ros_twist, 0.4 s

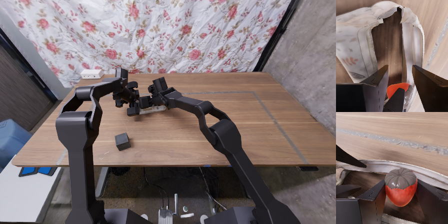R 576 138 39, 62 52 -58, 49 -84 -23, 33. L 562 204 42, 48 -27 -84, 88 10 47, 31. Camera 4 35 545, 69 0 -73, -1 -100 -1

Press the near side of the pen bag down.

right_twist: {linear: {x: 0.000, y: 0.001, z: 0.005}, angular: {x: 0.00, y: -0.01, z: 0.00}}
right_gripper: {position: 0.046}
left_twist: {linear: {x: 0.000, y: 0.000, z: 0.000}, angular: {x: 0.00, y: 0.00, z: 0.00}}
left_gripper: {position: 0.031}
